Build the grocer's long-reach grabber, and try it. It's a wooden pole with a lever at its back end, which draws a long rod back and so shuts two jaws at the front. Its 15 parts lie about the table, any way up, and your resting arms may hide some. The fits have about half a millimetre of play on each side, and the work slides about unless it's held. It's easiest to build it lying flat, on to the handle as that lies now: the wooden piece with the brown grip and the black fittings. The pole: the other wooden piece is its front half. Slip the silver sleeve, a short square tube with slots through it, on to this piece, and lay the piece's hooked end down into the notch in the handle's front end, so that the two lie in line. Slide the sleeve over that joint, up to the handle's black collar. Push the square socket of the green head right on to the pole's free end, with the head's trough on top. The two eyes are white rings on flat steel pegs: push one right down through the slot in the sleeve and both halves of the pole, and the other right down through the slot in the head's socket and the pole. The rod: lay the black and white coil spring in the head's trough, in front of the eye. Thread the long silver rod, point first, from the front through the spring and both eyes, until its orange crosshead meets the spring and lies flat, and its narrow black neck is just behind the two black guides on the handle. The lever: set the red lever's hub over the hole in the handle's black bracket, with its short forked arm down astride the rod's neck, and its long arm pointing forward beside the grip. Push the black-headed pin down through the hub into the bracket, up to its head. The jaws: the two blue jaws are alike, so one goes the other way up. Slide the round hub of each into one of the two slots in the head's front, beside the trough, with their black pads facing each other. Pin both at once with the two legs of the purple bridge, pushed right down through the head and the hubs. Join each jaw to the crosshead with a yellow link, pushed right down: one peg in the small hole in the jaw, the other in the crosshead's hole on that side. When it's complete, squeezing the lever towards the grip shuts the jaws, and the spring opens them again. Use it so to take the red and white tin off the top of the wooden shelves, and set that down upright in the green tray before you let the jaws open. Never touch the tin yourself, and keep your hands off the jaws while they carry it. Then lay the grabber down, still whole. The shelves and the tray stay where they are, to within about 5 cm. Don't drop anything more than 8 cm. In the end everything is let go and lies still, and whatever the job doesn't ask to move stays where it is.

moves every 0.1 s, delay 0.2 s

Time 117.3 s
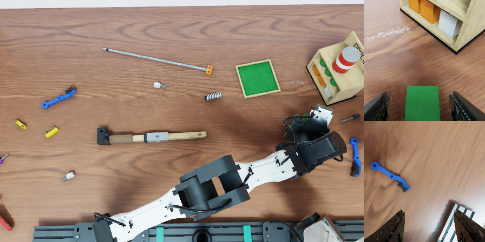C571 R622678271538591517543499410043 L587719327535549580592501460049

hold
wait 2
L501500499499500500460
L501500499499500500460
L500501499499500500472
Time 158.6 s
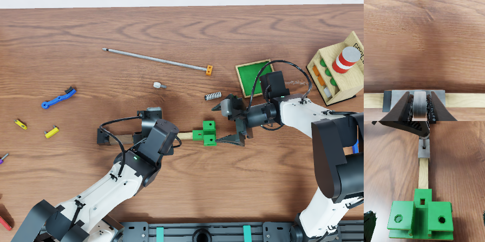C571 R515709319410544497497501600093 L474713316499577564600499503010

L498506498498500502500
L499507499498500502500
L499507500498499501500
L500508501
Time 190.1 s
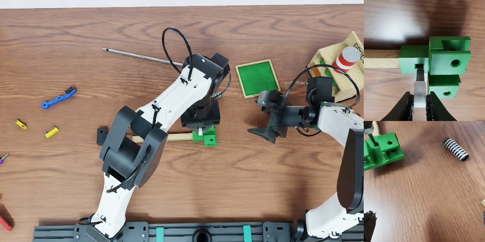C571 R544712327423558527533501594093 L506711314504597475600498505009

hold
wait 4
L500502500499500501508
L500503500
L499505499
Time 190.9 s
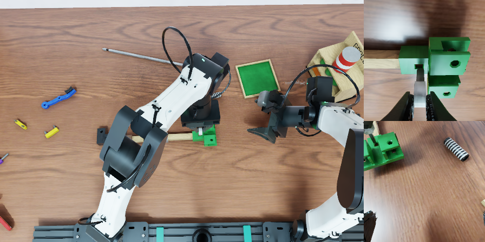C571 R544712327423558527533501594093 L506711314503597474600498505009

L499506499499501501500
L498508498498501501500
L498510498
L499510499498500501500
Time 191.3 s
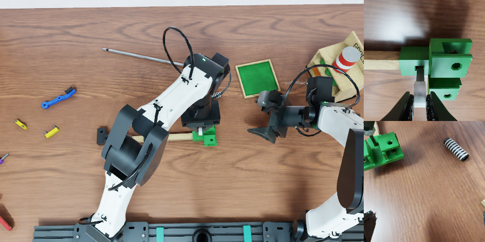C571 R544712327423558527533501594093 L506713314502596473600499505010

L499510499
L500511500499501501500
L500511501
L500509501
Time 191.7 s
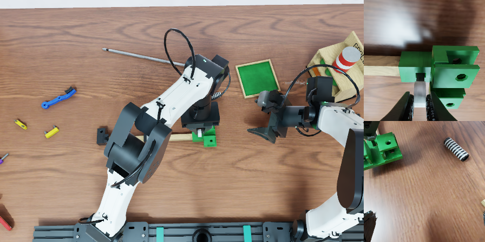C571 R544712327423558527533501594093 L505715314501596471600500504010

L500507501
L500506501
L500505501
L500505501
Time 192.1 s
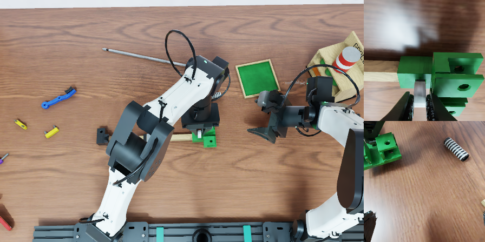C571 R544712327423558527533501594093 L505717314501595470600501504010

L500504500
L500504500
L500504500
L500503500
L500503500
L500503500
L500503500
L500503500
L500503500
L500503500
L500503500
L500503500
L499503499
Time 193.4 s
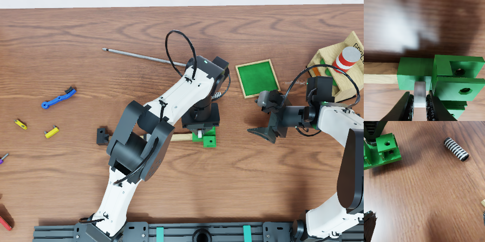C571 R544712327423558527533501594093 L506717314501596470600500504010

L499503499
L499503499
L499503499
L499503499
L499503499
L498502498
L498502498
L499502498
L499502498
L499502498
L499502498499500501514
L499502498499500501508
L499502498
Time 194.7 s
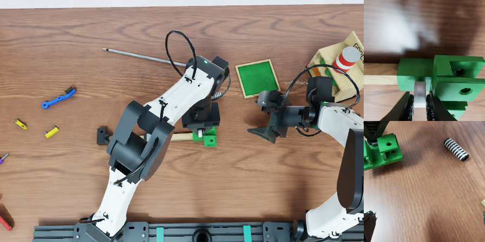C571 R544712327423558527533501594093 L506717314501596471600500504015

L499501498
L499500498
L499500498
L499500498
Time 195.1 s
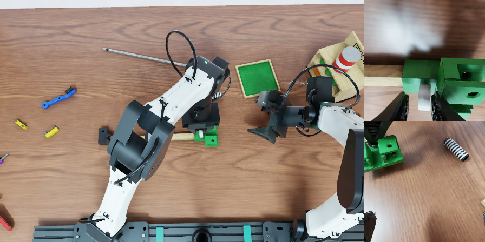C571 R544712327423558527533501594093 L506718314501596471600501504018

L499493498
L500486498501500499500
L501478499
L500468499502500498500
R494497510501496494468 L498457502505501497500
R488494519501491487468 L497448506509502496500
R476488540503481474485 L480445509519507494500
R465487554505472464500 L464447512528511493500
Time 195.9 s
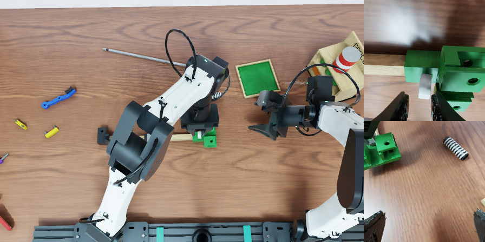C571 R543710328425561524532501595062 L504713312499595468600502503018

R464493560508466459500 L443454510534516495500
R469498561510463457500 L431462508536519498500
R480517545508469466500 L427468505536521500500
R488531531506476475500 L427470504535522502500
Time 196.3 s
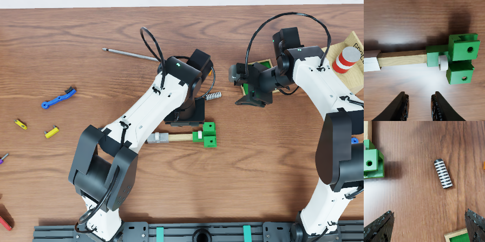C571 R530702345446584502498496600062 L491700317509600502599491491018

R496543511500486483500 L442475501528520503500
R497545503498491489500 L457481499522517504500
R495535499498494493500 L478490497512513504500
R494527498498496496500 L490495496505509503500
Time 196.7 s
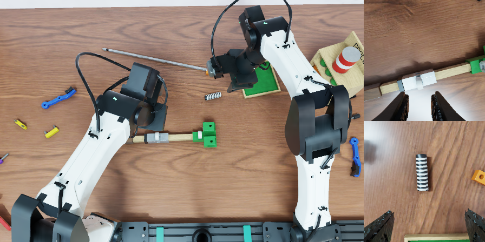C571 R527711352463593496480496598062 L471692320514593534596495473018

R495520497498497497500 L497496497503505502500
R496518496498497498500 L498496497502503500500
R496518495497497497500 L498495497
R496518494496497497500 L498494498
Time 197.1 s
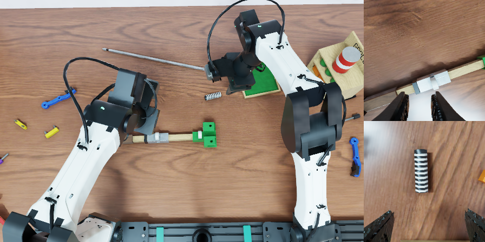C571 R526713353465593497479495598062 L469692320514592536594499466018

R496517493496497497500 L498494497
R496516494497497498500 L499494497
R495514495498497498500 L499494497
R496515494497497498500 L499494497
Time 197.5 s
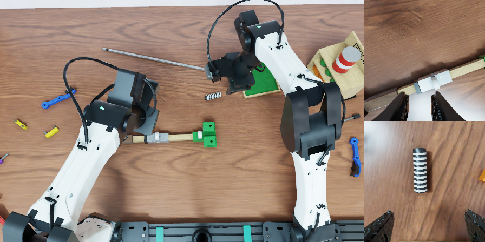C571 R527714353465594497479495598062 L469692320514592536594499466018

R496514494497497498500 L499494497
R495514494497497498500 L499494497
R496514494497497498500 L499494497
R496514494497497498500 L500495497
R496514494497497498500 L500497498
R495514494497497498500
R496514494497497498500 L500501498
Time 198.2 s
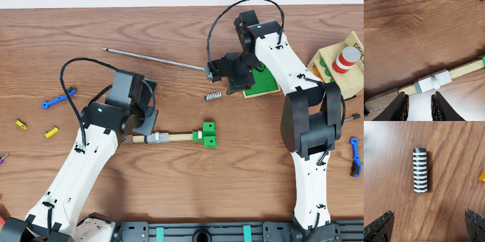C571 R527714353465594497479495598062 L469691320514591538594499466018

R496513495497497498500 L500501498
R497511495498498498500
R497511497498498498500
R497510496498498498500
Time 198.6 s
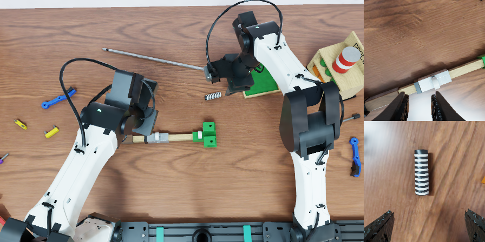C571 R526715352465594496478496597062 L469691320514592538594499466018

R497510496498498498500
R497510497
R497510496
R497510497
R497510496
R497510496
R496513494497498498500
R495516493496497498500
R495519492496497498500
R496517493497497498500
R497513494497497498500
R497512494497498498500
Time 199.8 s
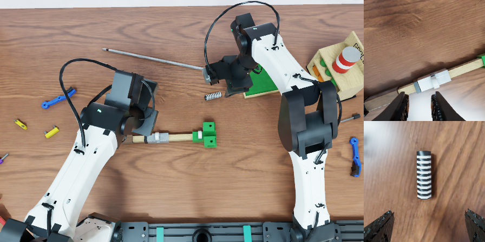C571 R525717352466594494477498597062 L469691320515592537594499466018

R497512495498498498500
R499506498499499499500
R501502499500500499500
hold
R501502499
R500502499
R500502499
R501502499
R501502499
R501502499
R500502499
R500502499
R500502499
R500502499
R500502499
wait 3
R494507496498499501500
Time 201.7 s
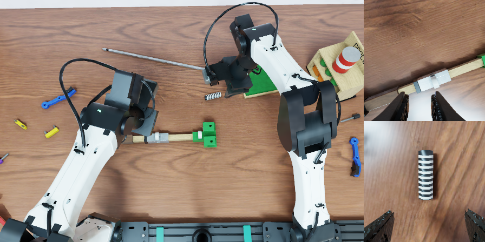C571 R526718351467594494476498597062 L469691319515592537594499466018

R489513493498498501500
R486523490496499501500
R486529487494499501500
R489531488493501501500
R493529489493501501500
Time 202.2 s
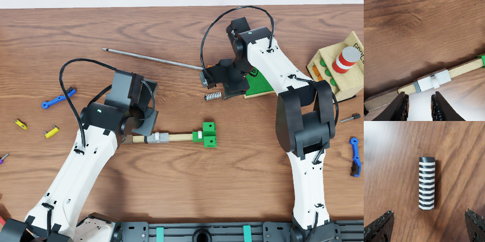C571 R522722350467594494474498597062 L469691319515592537594499466018

R493524491495502501500
R494517494496501501500
R494514494496501501500
R495514492495501501500
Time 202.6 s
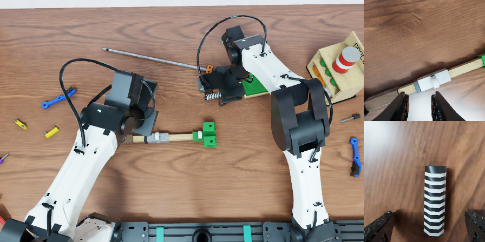C571 R521727349467594492474499597062 L469691319515592537594499466018

R496514492495501501500
R498505496498501500500
R501497500500502500500
R501498500
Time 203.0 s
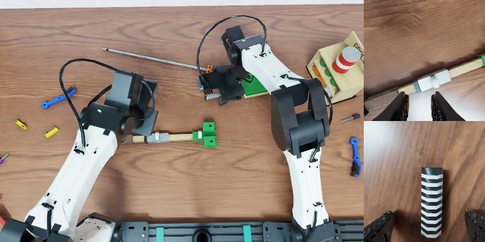C571 R521727349467594492475499597062 L469691319515592537594499466018

R500498500
R500498500
R500498500
R501498500
R501498500
R501498500
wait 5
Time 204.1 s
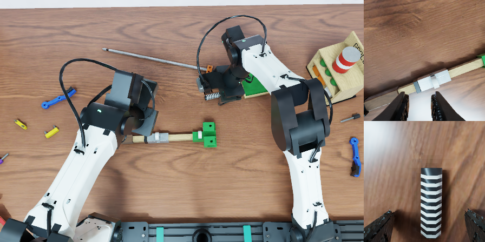C571 R521727349467594492476499597062 L469691319515592537594499466018

hold
hold
hold
hold
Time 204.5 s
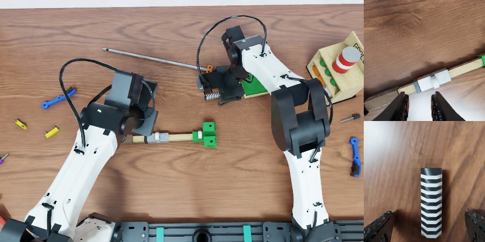C571 R521727349467594492476500597062 L469691319515592537594499466018

hold
R501499500
R502499501
R503499501
R503499501501500501500
R502499501
R501499501
R501499502
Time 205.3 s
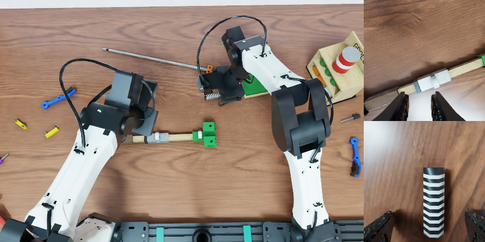C571 R522727349467594492476500597062 L469691319515592537594499466018

R501499503
R501499503
R501499503
R501499503
R501499503
R501499503
R501499502
R501499502
R500499502
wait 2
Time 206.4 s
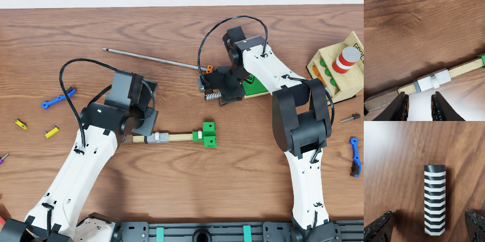C571 R522727349467594493477499597062 L469691319515592537594499466018

hold
hold
hold
hold
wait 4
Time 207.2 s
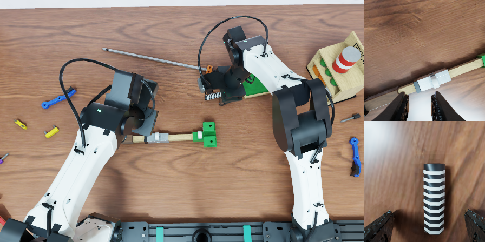C571 R522727349466594493476499597062 L469691319515592537594499466018

hold
R499499501500500501460
R499499501500500501460
R499500501500500500460
R499500501500500500477
R499500501500500500485
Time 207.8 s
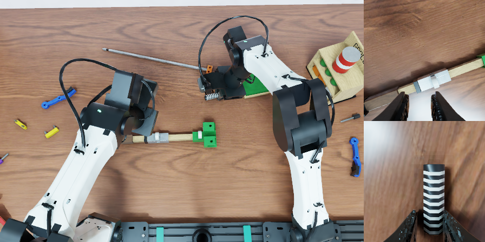C571 R522727349466594493476499597015 L469691319515592537594499466018

R499500501500500500486
R499500501500500500486
R499495503 L509507492503507497500
R498490505501500500490 L517513485506514493500
R498482505 L535525469511530486500
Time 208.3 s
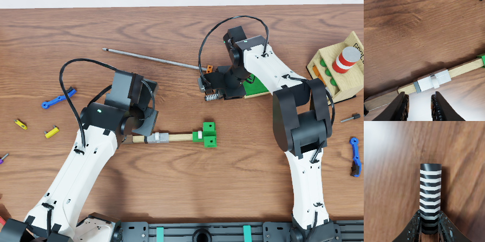C571 R522727350466594493476498597015 L469692319515591538594499465018

R499476502501500500490 L550534457515543480500
R498468493501501501490 L560541445518553479500
R497459486502503501490 L565542440520558479500
R495454463504507502490 L556533446518551482500
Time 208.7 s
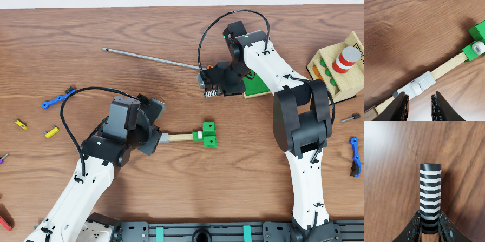C571 R522722350466594493476498597015 L479702311544577546577494437018

R493459441503511502490 L545525452514543486500
R491467427501514502490 L529515466506528492500
R488473422499515502490 L517508477501517496500
R492490433497514501490 L510501488500509497500
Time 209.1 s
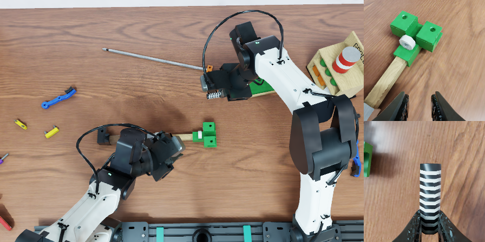C571 R521706337462592504484489598015 L493712298572560533543499410018

R497504447496514499490 L508500493501506498500
R501522467494511497490 L506501493500505499500
R504533478493507495490 L505502494499505499500
R504530487494505495490 L505502494499504499500
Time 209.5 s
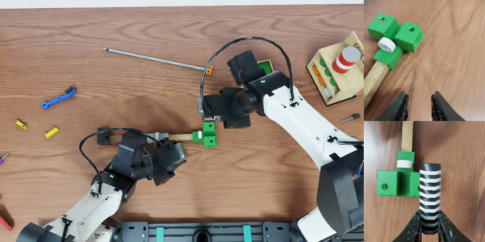C571 R518703320459591508495488599015 L494712297575559531539499408018

R504525489495503496490 L505502494499504499500
R503520490495502496490 L505501495499503500500
R503518489495501496490 L505502495499503500500
R502517490495501496490 L505501495499503499500
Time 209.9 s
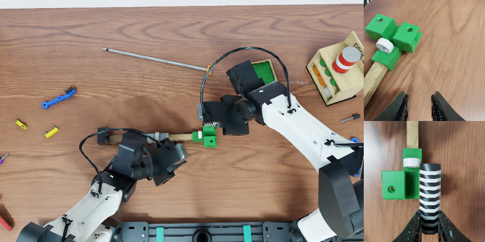C571 R519707319459591509498489599015 L494712297575559530538499407018

R502517490495501496490 L504501495499503499500
R502516491496501496490 L504502495499503500500
R502516490496501496490 L504501495499503500500
R502516490495501496490 L504501496499503499500
R502516490495501496490 L504501496499503499500
R502515491496501496490 L504501496500503499500
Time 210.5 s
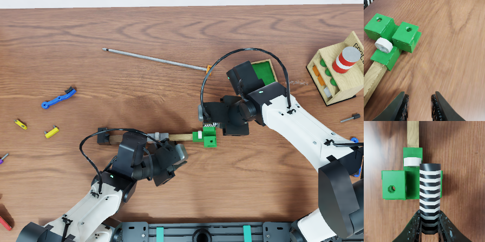C571 R519707319459591509498489599015 L494712296575559530538499407018

R502515491495501496490 L504501496500503499500
R502515491495501496490 L504501496500503500500
R502515491496501496490 L504501496500503500500
R502515491496501496490 L504501497500503499500
R502515491495501496490 L504501497
R502515491495501496490 L504501496499503499500
R502515491496501496490 L504501496499503500500
R502515491496501496490 L504501496499503500500
R502515491495501496490 L504501496
R502515491495501496490 L504500497
R502515491496501496490 L504500497
R502515491496501496490 L504500497
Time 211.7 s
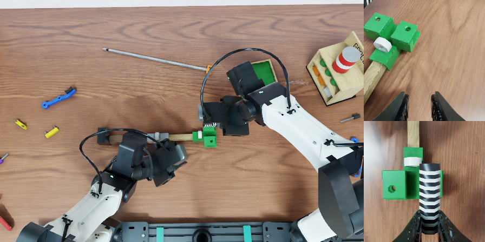C571 R519707319459591509498489599015 L494712296575559529537499407018

R502515491495501496490 L504500497
R502515491495501496490 L504500497
R502515491496501496490 L504500497
R502515491496501496490 L504500498
R502515491495501496490 L503500499
R502515491495501496490 L502499500
R502515491496501496490 L502498501
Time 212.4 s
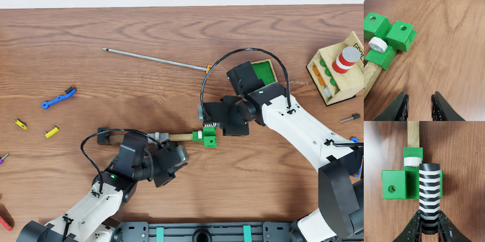C571 R519707319459591509498489599015 L495713295576559527535498407018

R502515491496501496490 L502498502
R502516490495501496490 L501498501
R502517490495501496490 L501498502
R501518490495500496490 L501497502
R501519489495500496490 L501497502
R500519489495500496490 L501497502
R500519489495500497490 L501497502
R500518489495500497490 L501497502
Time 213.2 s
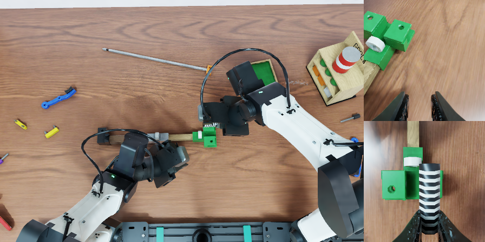C571 R519707319459591509498489599015 L495713295576559527535498406018

R501518489494500496490 L501497502
R501517489494500496490 L501497502
R501516489495500497490 L501497502
R500515489495500497490 L501497502
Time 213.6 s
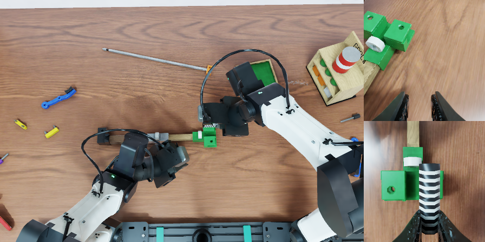C571 R519708319460591509498490599015 L495713295576559527535498406018

R500515489495500497490 L501498502
R500515489495500497490 L501497502
R500515489495500497490 L501497502
R500515489495500497490 L501498502
R500515489495500497490 L501498502
R501512491496500497490 L501498502
R501508495498500498490 L501498502
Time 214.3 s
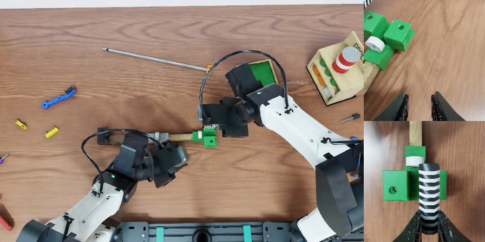C571 R519710317460592506497492600015 L495713295576559527535497406018

R501503499 L501498502
R501503499 L501498502
R501502499 L501498502
R501502499 L501498502
R501502499 L501498501
R501502499
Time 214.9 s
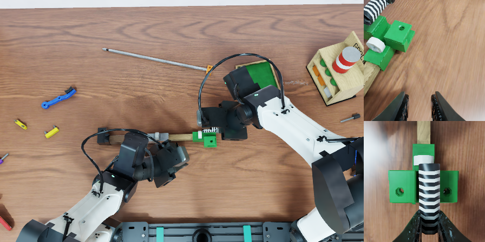C571 R519712316461592505497494600015 L495712295576559527535498406018

R501502499
R501502500
R501502500
hold
hold
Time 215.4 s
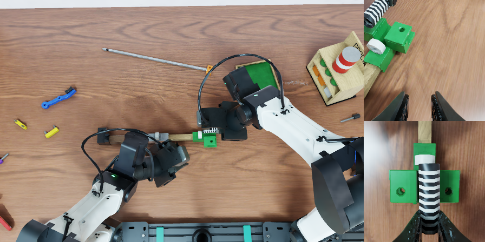C571 R519712316462592505497494600015 L496712295576559527535498406018

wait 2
R501502500
R501503500499500499490
R501505499498501499490
R501506499
R501505500498500499490
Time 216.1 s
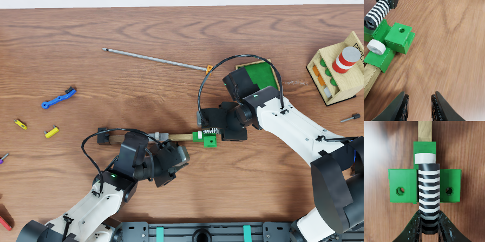C571 R519713316462593504497495600015 L496712295576559527535498406018

R501504499
R500502500
hold
hold
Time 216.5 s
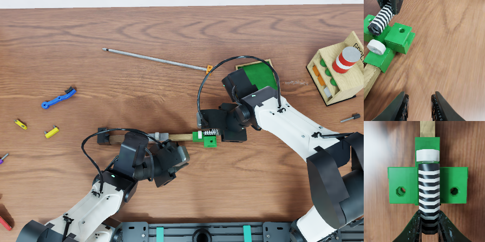C571 R519715315463593502497496600015 L496712295576559527535498406018

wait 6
R500499502
R499498502
R499498502
R499498502
R499498502
R499498502
R499498502
R499498502
R499498502
R499498502
R499498502
R499498502
hold
hold
hold
hold
